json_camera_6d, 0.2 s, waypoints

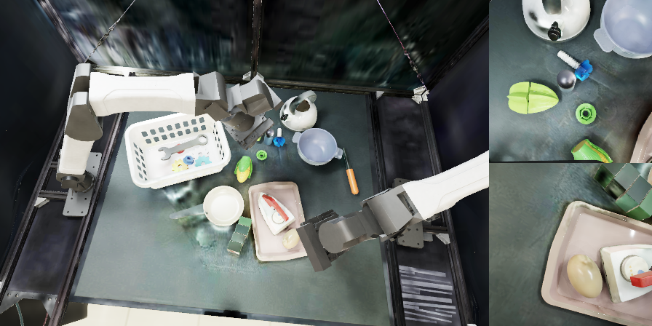R 193 186 735, -45 41 80, -38 -89 24, 50. L 1 -67 799, 38 10 92, 58 75 -32, 51. Camera 832, 2 -41 -91
{"right": {"position": [0.193, 0.186, 0.735], "rotation": [-0.807, 0.198, -0.557, -0.384, -0.892, 0.239], "gripper": 0.050}, "left": {"position": [0.001, -0.067, 0.799], "rotation": [0.717, -0.659, -0.227, 0.583, 0.745, -0.323], "gripper": 0.051}}

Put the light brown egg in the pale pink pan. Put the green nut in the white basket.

{"right": {"position": [0.193, 0.186, 0.735], "rotation": [-0.807, 0.199, -0.556, -0.384, -0.892, 0.238], "gripper": 0.050}, "left": {"position": [0.000, -0.060, 0.815], "rotation": [0.734, -0.649, -0.200, 0.584, 0.754, -0.301], "gripper": 0.051}}
